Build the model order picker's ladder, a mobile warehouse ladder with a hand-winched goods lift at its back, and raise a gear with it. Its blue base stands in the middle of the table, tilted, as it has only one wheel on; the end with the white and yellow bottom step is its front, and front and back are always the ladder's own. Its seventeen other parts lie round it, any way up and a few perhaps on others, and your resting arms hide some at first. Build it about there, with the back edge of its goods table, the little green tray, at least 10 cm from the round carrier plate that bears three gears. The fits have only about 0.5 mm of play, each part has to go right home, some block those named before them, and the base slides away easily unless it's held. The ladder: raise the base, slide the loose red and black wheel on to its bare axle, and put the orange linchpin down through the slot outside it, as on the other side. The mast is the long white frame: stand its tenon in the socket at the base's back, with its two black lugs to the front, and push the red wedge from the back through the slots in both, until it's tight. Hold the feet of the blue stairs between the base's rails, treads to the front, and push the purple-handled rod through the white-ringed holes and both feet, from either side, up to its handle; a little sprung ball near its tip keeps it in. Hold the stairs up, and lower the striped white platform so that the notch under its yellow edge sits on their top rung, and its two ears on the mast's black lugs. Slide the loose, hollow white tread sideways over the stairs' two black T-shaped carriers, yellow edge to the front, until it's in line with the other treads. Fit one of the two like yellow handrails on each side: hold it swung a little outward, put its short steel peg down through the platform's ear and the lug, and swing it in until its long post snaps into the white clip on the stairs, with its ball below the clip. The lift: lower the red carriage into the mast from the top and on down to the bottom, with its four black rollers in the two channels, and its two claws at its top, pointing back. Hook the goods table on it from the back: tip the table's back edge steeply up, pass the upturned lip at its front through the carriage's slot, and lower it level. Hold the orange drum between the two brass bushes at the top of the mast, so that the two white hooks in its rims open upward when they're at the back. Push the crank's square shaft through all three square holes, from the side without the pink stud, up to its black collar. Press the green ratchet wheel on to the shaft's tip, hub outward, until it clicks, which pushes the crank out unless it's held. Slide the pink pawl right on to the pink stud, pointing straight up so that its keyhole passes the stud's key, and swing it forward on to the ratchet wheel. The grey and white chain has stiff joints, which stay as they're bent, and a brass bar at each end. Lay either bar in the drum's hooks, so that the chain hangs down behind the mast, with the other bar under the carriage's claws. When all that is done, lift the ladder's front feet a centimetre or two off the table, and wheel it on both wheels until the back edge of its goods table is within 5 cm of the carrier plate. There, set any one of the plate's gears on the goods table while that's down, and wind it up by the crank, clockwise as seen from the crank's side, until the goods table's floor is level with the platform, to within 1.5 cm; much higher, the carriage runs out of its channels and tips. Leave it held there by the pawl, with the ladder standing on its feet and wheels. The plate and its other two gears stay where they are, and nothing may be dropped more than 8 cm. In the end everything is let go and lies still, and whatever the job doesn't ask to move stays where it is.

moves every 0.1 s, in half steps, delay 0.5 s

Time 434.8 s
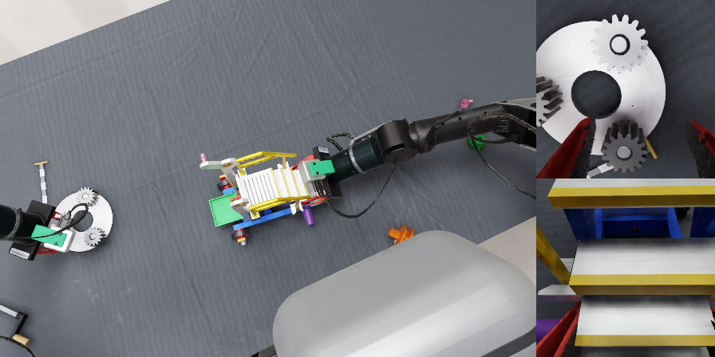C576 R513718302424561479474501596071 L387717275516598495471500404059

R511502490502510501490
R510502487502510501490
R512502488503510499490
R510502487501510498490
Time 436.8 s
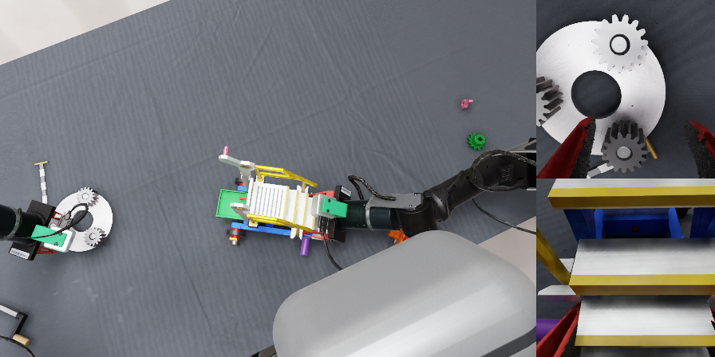C576 R518719287422561513517501598071 L387717275516598495471500404059

R499498488502510501490
R499498488502510501490
R499498488502510501490
R499498488502512501490
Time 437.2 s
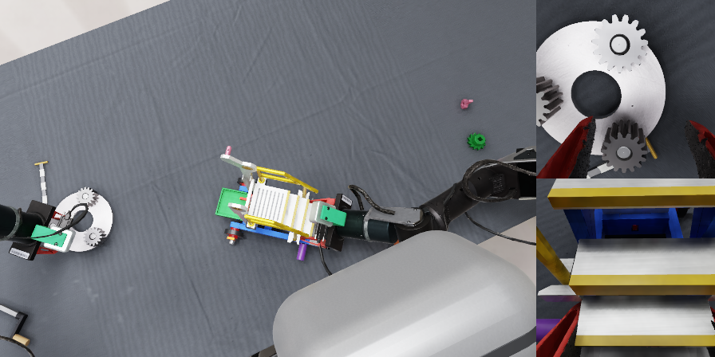C576 R517719284424562520526501597071 L387717275516598495471500404059

R498496490504510502490
R500496491503510503490
R502496492503508503490
R502498495503506503490
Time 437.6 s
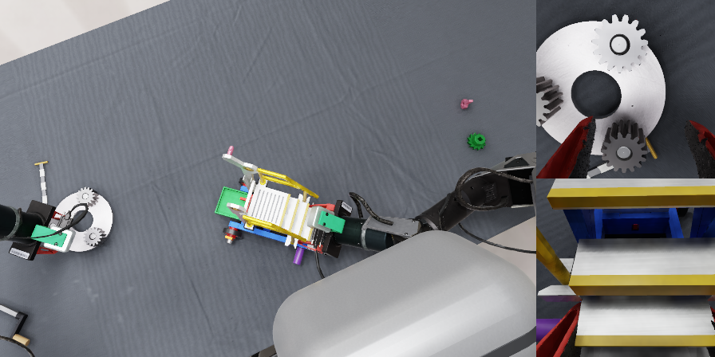C576 R517719282425562524531501595071 L387717275516598495471500404059

R501498498
R502500501505502504490
R502502501504502506490
R503502499504502506490
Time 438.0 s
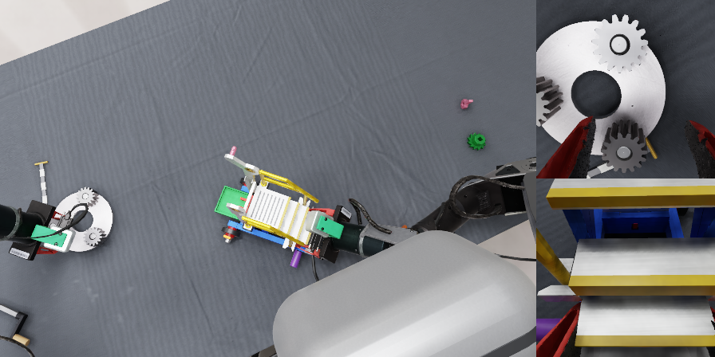C576 R516719280426562527535501594071 L387717275516598495471500404059

R503502499505502504490
R502502501505502504490
R502502501
R503502499505502504490
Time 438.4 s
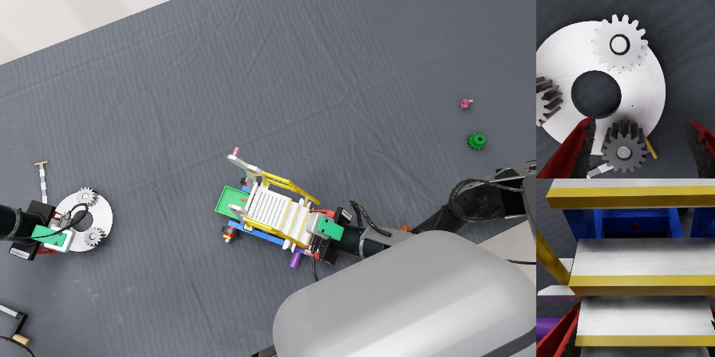C576 R516720280425560528536501593071 L387717275516598495471500404059

R503504499505504504490
R504506500505504504490
R504506500
R504506500
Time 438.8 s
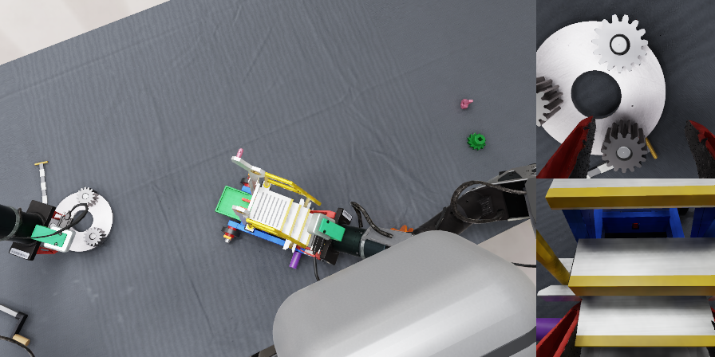C576 R516721280424559528535501593071 L387717275516598495471500404059

R504506500
R504506500
R504506502
R504506502
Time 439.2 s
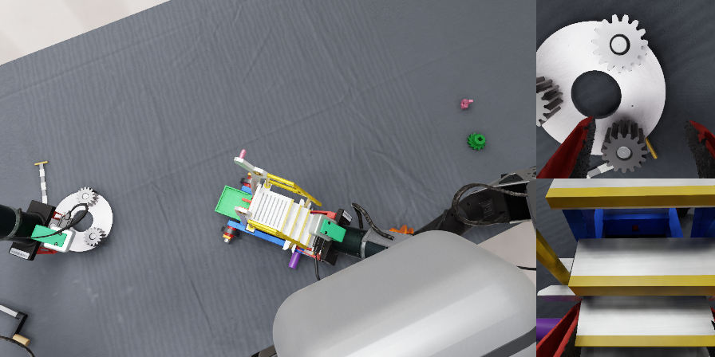C576 R516721280423556529536501593071 L387717275516598495471500404059

R504504502
hold
R501504503
R501502503
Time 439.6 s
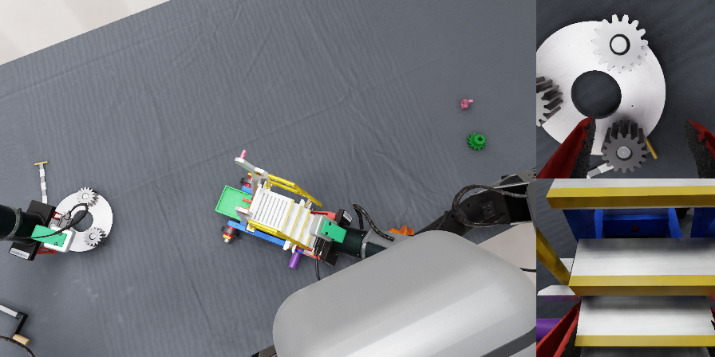C576 R516721279422555530536500593071 L387717275516598495471500404059

hold
hold
L501510498
L502520496500498500500
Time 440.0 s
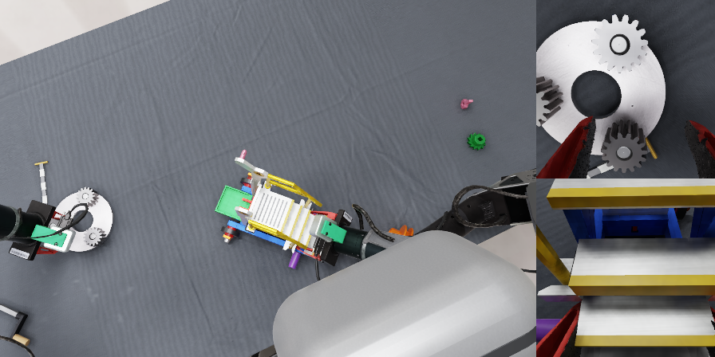C576 R516721279422555531537500593071 L387717275517598495471500404059

L502528495500496500500
L503526493500496500500
L502522495
L502520496500498500500
L503518497
L503518497500498500500
L503516497
L503516497498498499500
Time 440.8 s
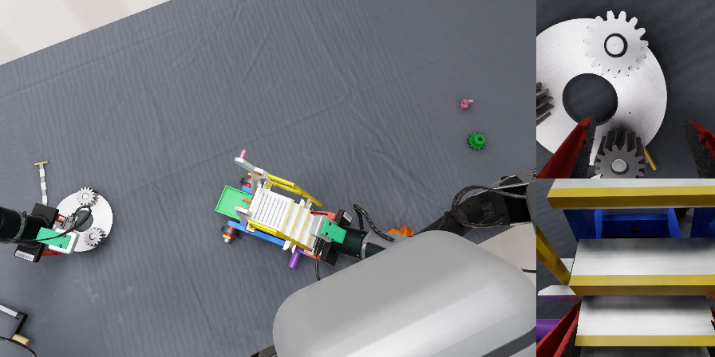C576 R516721279422555531537500593071 L387721274517599495473500404059

L501514498
L503512499
L505510502
L505510502
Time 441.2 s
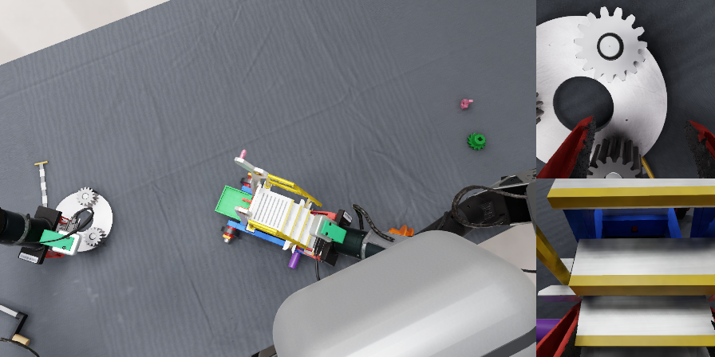C576 R516721279422555531537500593071 L387724273517599496474500403059

L504510502
L504510500
L504510500
L504508502
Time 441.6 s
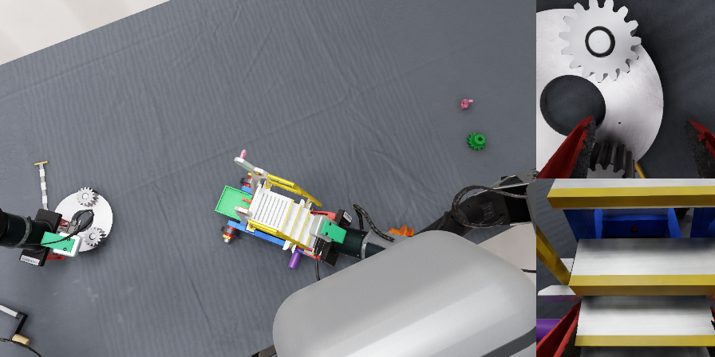C576 R516721279422555531537500593071 L387726272517598495476499403059

L504508502
L504508502
L504508502
L504508502
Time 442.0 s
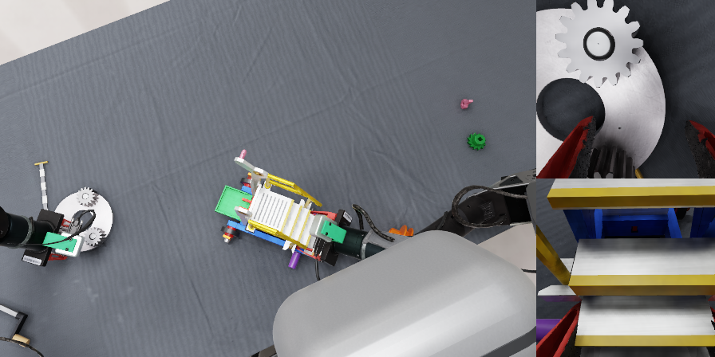C576 R516721279422555531537500593071 L387727272517598495476499403059

L504508502
L504508502
L504508502
L504508502
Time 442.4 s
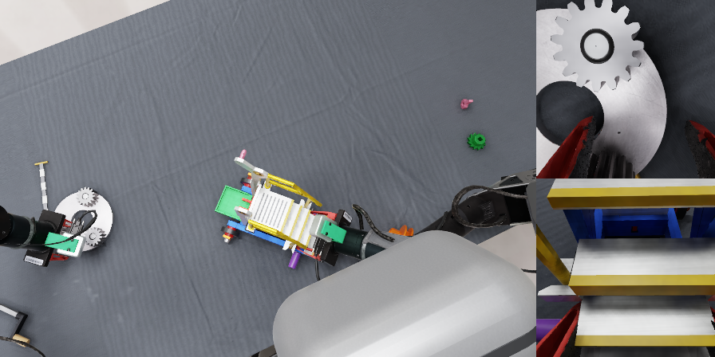C576 R516721279422555531537500593071 L387728272517598495476499403059

L502508501
L502506501
L502504501502500501460
L504502502502500501460
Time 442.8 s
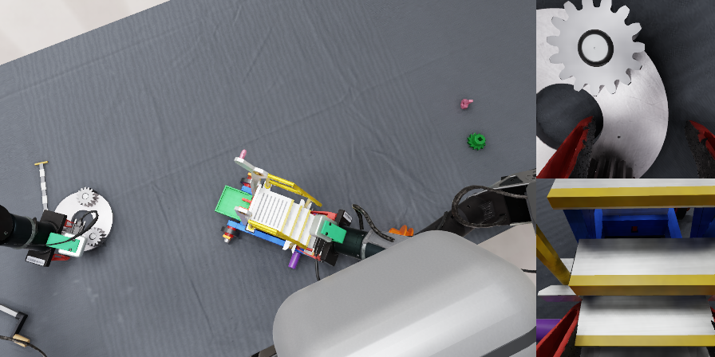C576 R516721279422555531537500593071 L387729272517598495476499403059

L502502496498500499460
L503502497498500499460
L502502496498500499460
L502502496498500499460
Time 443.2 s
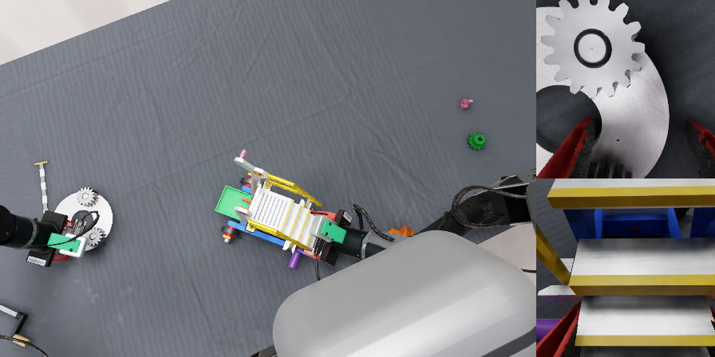C576 R516721279422555531537500593071 L388730273517599497476501403046

L502502496
L502502496
L500502496
L502502496
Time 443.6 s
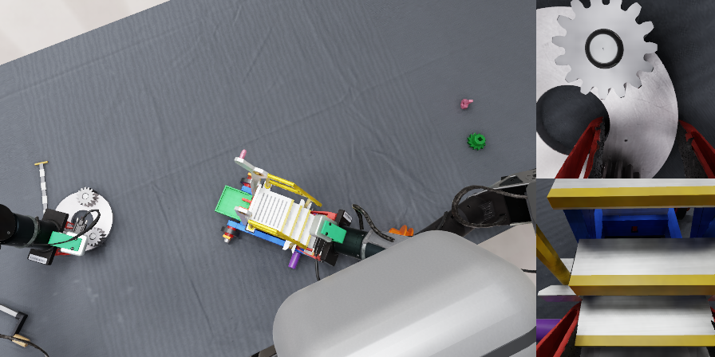C576 R516721279422555531537500593071 L388730273517599496476500403045

L500502496
L502502496
L502502496
L502502496
hold
L502502496
L500502496
L512502499500494500490
L526502501500486500490
L522502504500488500490
L523502506503488499490
L529502509503484499490
L531502510503482499490
L522502510504490500490
L525502513505492498490
L535502516505486498490
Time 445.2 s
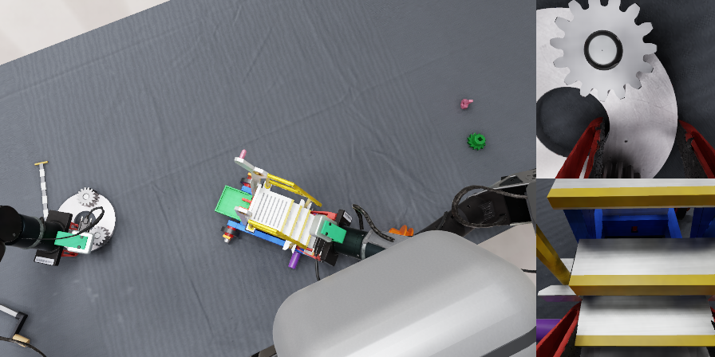C576 R516721279422555531537500593071 L391730273516599496487498401045

L542502519505482498490
L532500517506492496490
L536502518506492496490
L540500523506486496490
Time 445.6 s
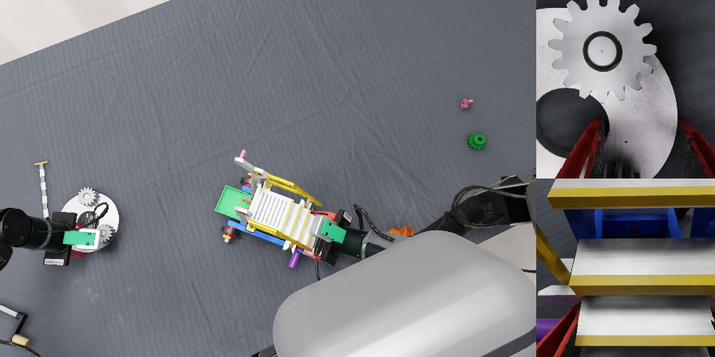C576 R516721279422555531537500593071 L394730272516599497497498400045

L547500526506484496490
L538502522507492494490
L539500525509494495490
L546500525509488495490
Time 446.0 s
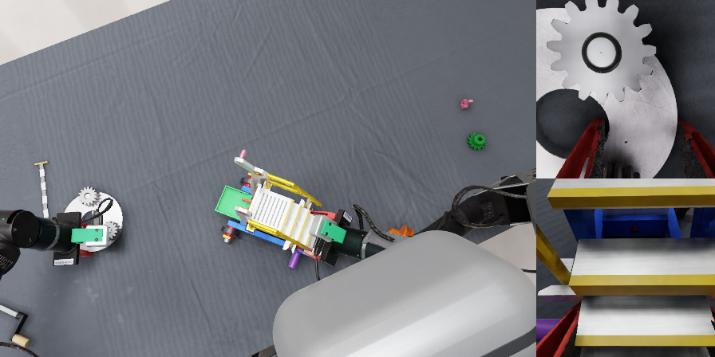C576 R516721279422555531537500593071 L398730272515599498508497400045

L553500529509484495490
L543500526507492494490
L542500528507496494490
L546500530507492494490
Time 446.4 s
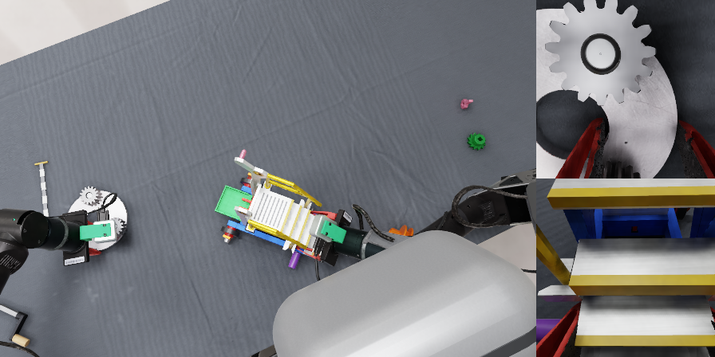C576 R516721279422555531537500593071 L401730273514599500519497402044

L551500532509490495490
L550500530509492495490
L544500529510498493490
L544500529508498493490
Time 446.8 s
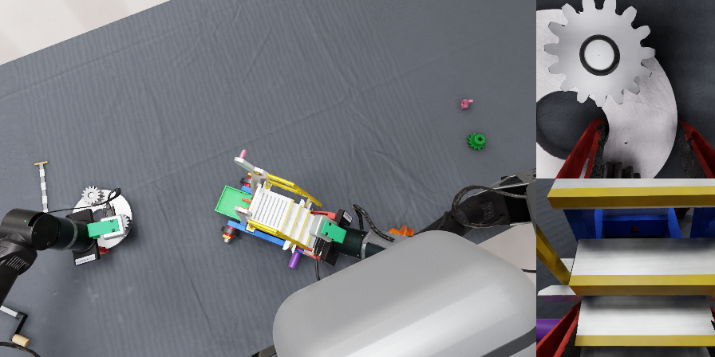C576 R516721279422555531537500593071 L405730274514599501529497404044

L546500530508494493490
L546500530510494493490
L544500529509496495490
L544500529509498495490
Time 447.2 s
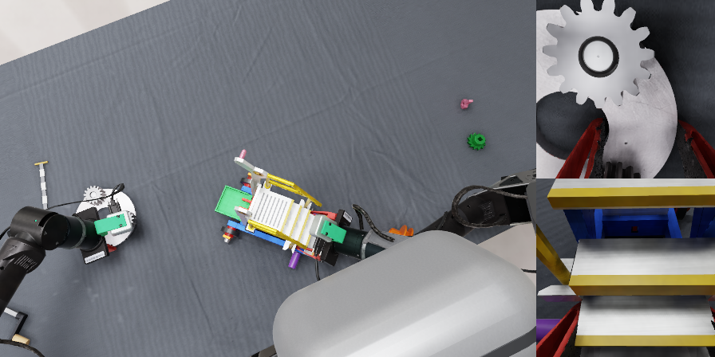C576 R516721279422555531537500593071 L409730275513599503536498407044

L542500528508498493490
L542500528508498493490
L544500529508498493490
L542500528508500493490
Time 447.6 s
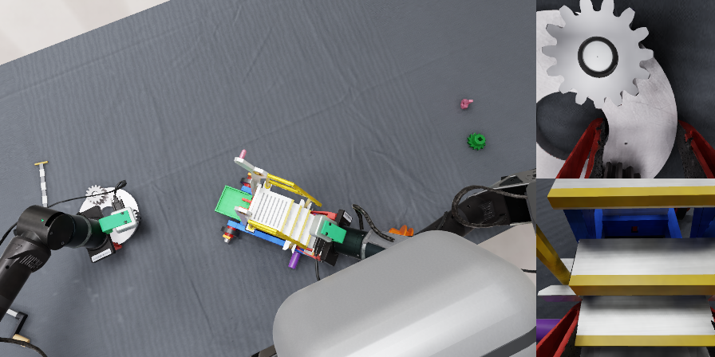C576 R516721279422555531537500593071 L411730276512599504543498410044

L540500527508500493490
L542500528508500493490
L540500527510500493490
L541500525510502493490
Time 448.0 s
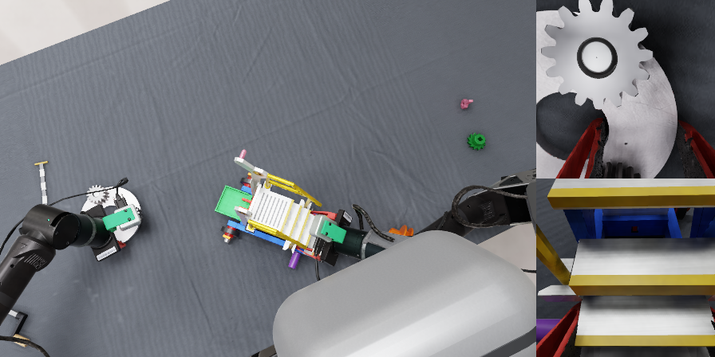C576 R516721279422555530537500593071 L413730277512599504547498412044

L539500525508502493490
L537500526508502493490
L537500526508500493490
L539500525508500493490
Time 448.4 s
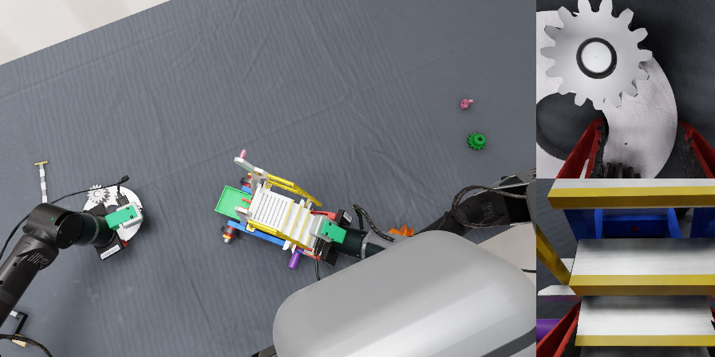C576 R516721279422555530537500593071 L414730277512599505550498413044

L539500525507502494490
L538500524507502494490
L539500525508502493490
L539500525508500493490
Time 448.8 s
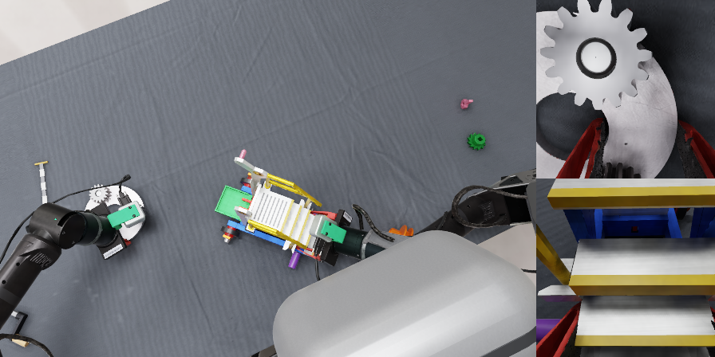C576 R516721279422555530537500593071 L415730278512599505551499414044

L539500525508500493490
L538500524508504493490
L536500523508504493490
L536500523508504493490
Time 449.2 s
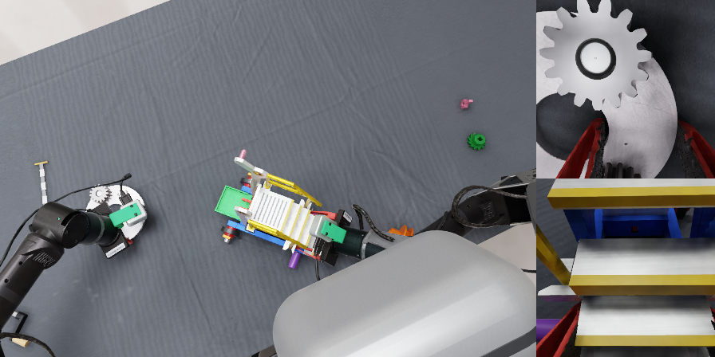C576 R516721279422555530537500593071 L416730278511599505553499415044

L536500523508504493490
L535500525508504493490
L530500520507504494490
L525500518507504494490
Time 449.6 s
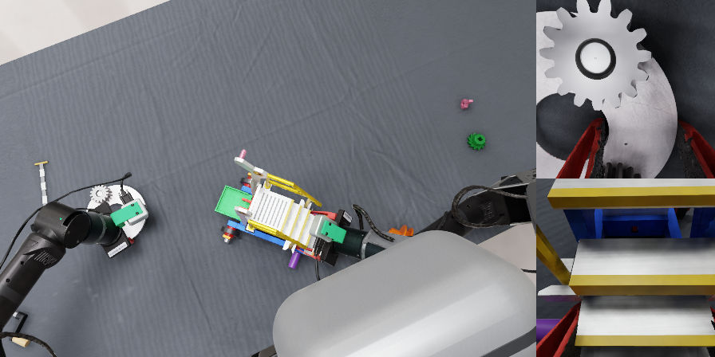C576 R516721279422555530537500593071 L417730278511599506554499416044

L518500513504504495490
L513500510
L510500507
L505500504
hold
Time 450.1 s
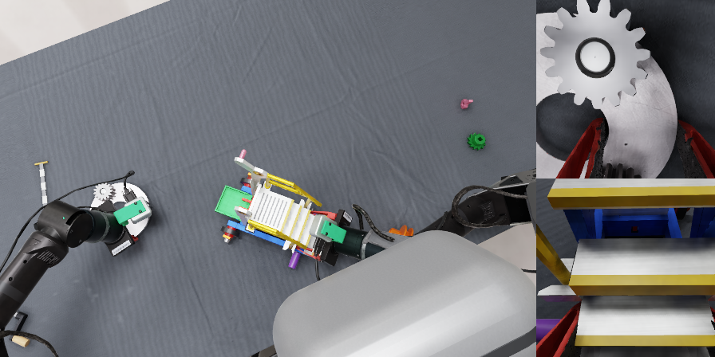C576 R516721279422555530537500593071 L419730280513599508554500416044

hold
hold
hold
L503500503
